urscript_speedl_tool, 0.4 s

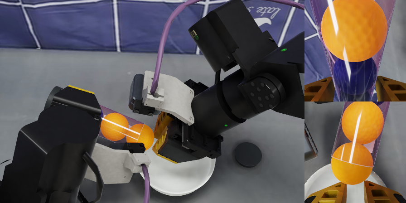R 12 512 303, -65 76 3, 6 0 100, 15. L -105 477 327, 1 40 92, -33 87 -37, 41. Camera 583, 0 81 59, 100 0 0

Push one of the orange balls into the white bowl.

speedl(in_tool([-0.001, -0.001, 0.001, 0.00, 0.00, 0.00]), a=5) # right
rq_move(215) # right
speedl(in_tool([0.000, 0.000, -0.001, 0.00, 0.00, 0.00]), a=5) # left
rq_move(255) # left
